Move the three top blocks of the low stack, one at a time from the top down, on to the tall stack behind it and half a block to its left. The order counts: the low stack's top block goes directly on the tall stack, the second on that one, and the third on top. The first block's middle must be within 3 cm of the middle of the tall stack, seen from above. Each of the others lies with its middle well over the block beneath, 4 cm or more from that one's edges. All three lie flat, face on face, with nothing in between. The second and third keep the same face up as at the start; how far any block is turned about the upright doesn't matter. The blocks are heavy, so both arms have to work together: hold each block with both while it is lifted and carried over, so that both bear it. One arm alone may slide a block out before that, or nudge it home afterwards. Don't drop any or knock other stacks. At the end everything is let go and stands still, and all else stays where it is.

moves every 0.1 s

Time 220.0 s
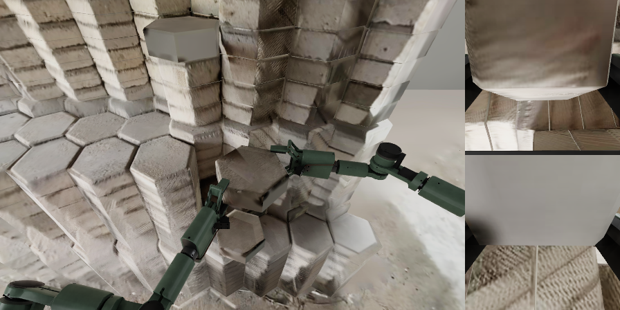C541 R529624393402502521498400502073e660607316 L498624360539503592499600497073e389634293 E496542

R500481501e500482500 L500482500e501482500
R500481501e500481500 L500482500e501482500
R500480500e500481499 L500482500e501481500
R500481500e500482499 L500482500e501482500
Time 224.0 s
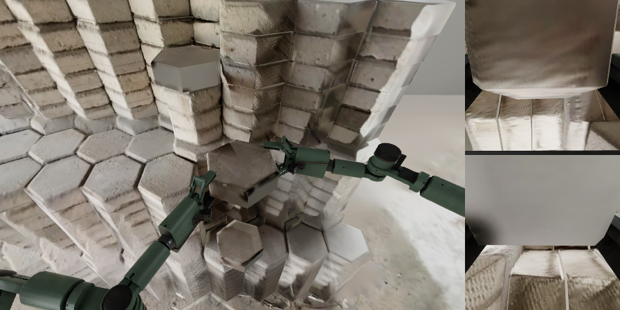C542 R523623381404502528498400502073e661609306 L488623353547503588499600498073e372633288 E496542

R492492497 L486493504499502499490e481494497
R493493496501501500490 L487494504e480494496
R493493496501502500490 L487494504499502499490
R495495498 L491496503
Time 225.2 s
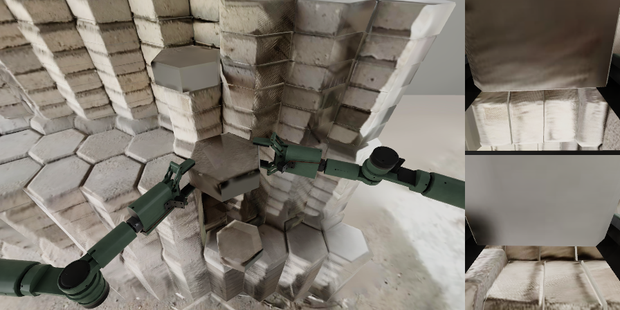C542 R515616378406502534498400501073e662602313 L475617357555503583497600498073e351623288 E496542

R492492497500502501490 L489493504499502498490e484493493
R491491497 L487493504499502498490e483492492
R491492497500501500490 L486494505498502497490
R491492496499502500490e497481515 L487493505498502498490
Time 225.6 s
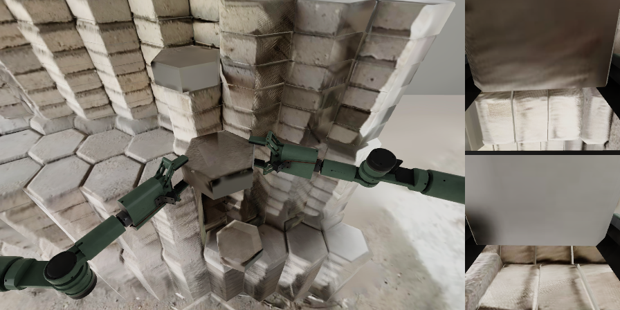C542 R511614377407502537498400501073e661598317 L470614359559503581497600499073e344619286 E496542

R491490496 L487493505498502498490
R494493498 L491495504
R494493498500501500490 L491495504e491496493
R492491497500502500490 L489494505498501498490e487493491
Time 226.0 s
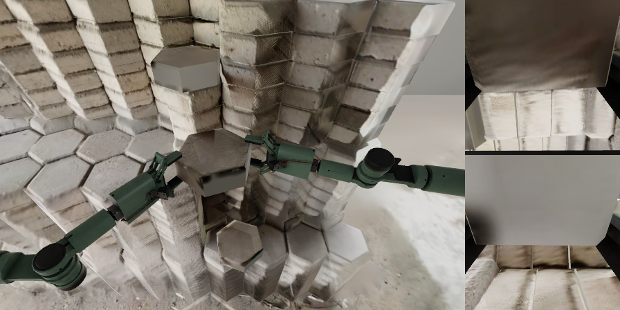C542 R508611375408503538498400502073e660593322 L466612361560503580497600498073e338615285 E496542

R490490497501502501490e493495508 L488493505499503498490
R490491496501502501490e492500505 L487492505499503498490
R490491496 L487493505498502498490
R490490496500501500490 L487493506498501497490
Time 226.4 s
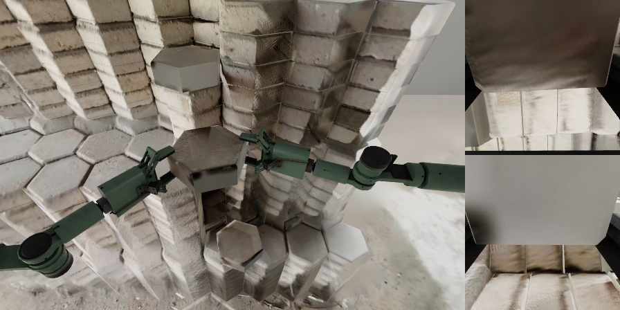C542 R504609374409502541498400502073e657591325 L462609362564503577496600499073e331609283 E496542

R493492497 L491495504498501497490
R493492497500501500490e495507499 L491495504498501498490
R491492497500502501490e493511499 L488493506498501498490e489491491
R489491496 L487492506498502498490e488491489
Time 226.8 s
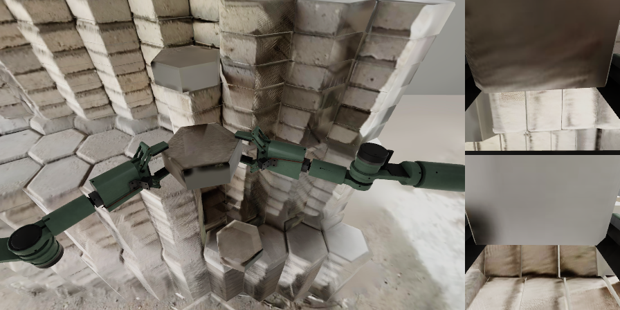C542 R501606374410502544498400502073e654592327 L458607364566503575496600499073e326605281 E496542

R489490495500501500490 L487493506497502497490
R489490494501502500490 L487493506498502497490
R489490495e489513499 L487492506498502498490
R492493496e494516494 L491495504498501498490
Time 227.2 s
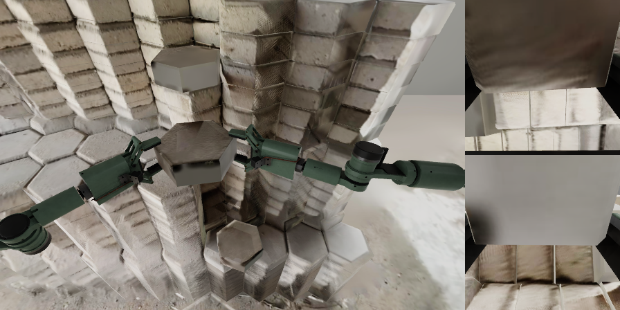C542 R497604372411503546498400502073e649593329 L453604366569503572496600499073e322600278 E496542

R493492496500501501490 L491493505498500497490
R490490495 L489492506497501497490
R489488495501501500490 L488490506498502497490
R489488495e488511500 L487489506498501497490
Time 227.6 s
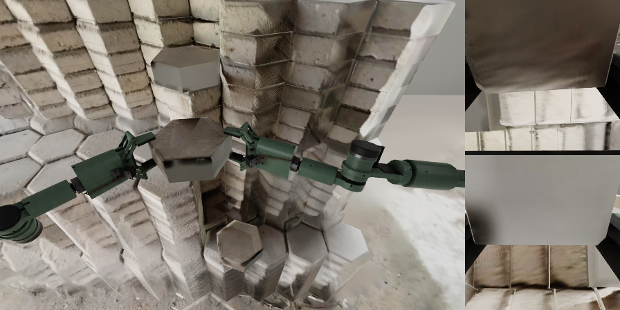C542 R494601371413503549498400503073e646594330 L449602367571503570496600499073e319598275 E496542

R488488494501501501490e487516496 L488490506497501498490
R489489494 L488490507498502498490
R491487495501500500490 L490488506498501497490e497500492
R493484497501501500490e490507500 L493486505498500497490
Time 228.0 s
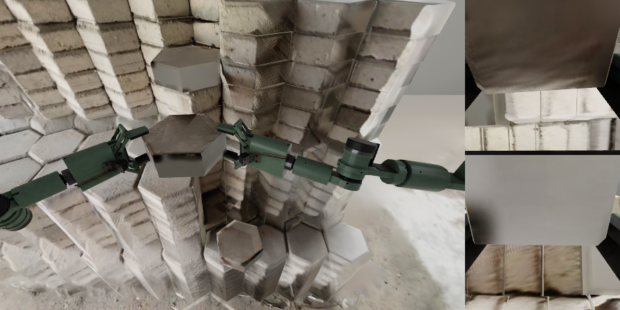C542 R490597370414503551498400503073e641597331 L446598369573504568496600499073e316596272 E496542

R493483498e490511497 L493485505498500497490
R493484498 L493485505498500497490
R493484498 L493485504498500497490
R493483498502501501490e489507499 L493484504498500497490
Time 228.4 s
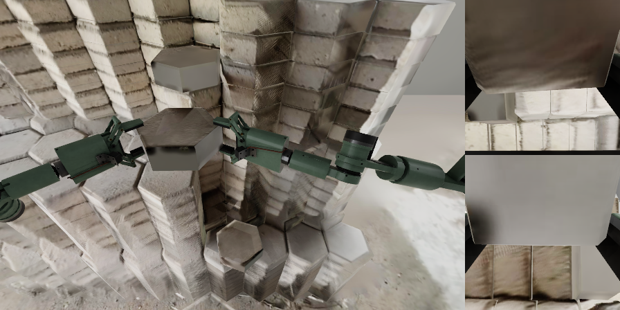C542 R488592370414504552498400503073e638599331 L443593371574503567496600500073e315593272 E496542

R496488498e491515493 L496489504498500497490e496489503
R496489498 L496489504497500497490e496488504
R495485498 L495486504497500497490
R494482498e488507499 L494483504498499497490
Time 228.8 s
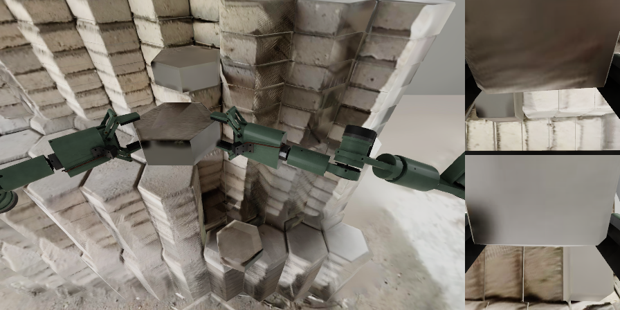C542 R486588370415503553498400503073e634602331 L442589372574503567496600500073e313588273 E496542

R493482498501500500490e485513496 L494483504498500497490
R493483498500501501490 L494483505498500497490
R494483498 L494484505497500497490
R496488498 L495488503497500497490
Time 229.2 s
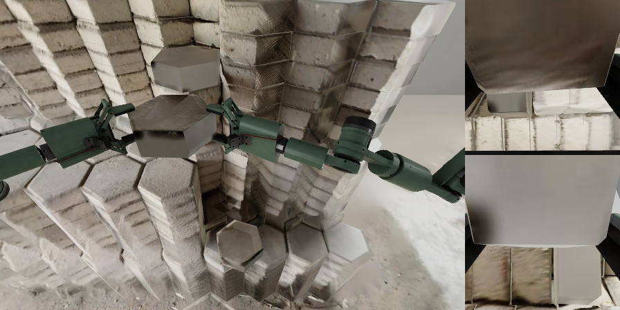C542 R484583370416504554498400504073e629605331 L440584373575504566496600500073e312584274 E496542

R495487498e488512494 L496488503498500497490
R494484498502500500490e483515493 L495486504498500497490
R494483498 L494484504498500497490
R494483498502501501490 L494483504498500497490
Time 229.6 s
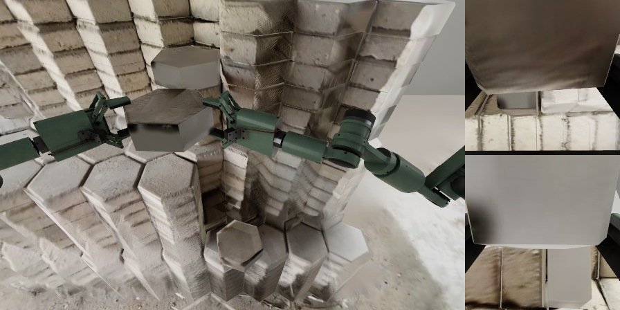C542 R482578370416504554498400504073e624608330 L438579374575503566496600500073e311582274 E496542

R493483498e481507498 L494483504498500497490
R493483498e480509496 L494483504497500497490
R496488498 L496488503497500497490
R496487498501500500490 L496488503497500497490
